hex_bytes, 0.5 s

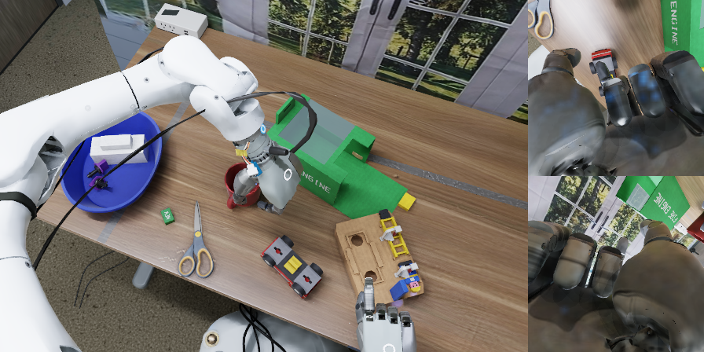R 198 875 203, 12 49 86, -20 87 -46, 24, tips -56 -144 233, -52 -176 233, -23 -142 136, -2 -144 133, 17 -151 126. L -23 805 357, -38 89 26, 91 41 -5, 24, tips -77 146 218, -76 178 219, -45 148 126, -24 150 123, -4 157 116. Camera 1034, 0 89 46, 100 0 0

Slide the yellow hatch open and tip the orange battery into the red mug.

74582381B87B7DE5F5A347EE8218097F27DA80B800800800800800800800800800800800800800800800B9F8008008007FB80C804800800800800800800800800800
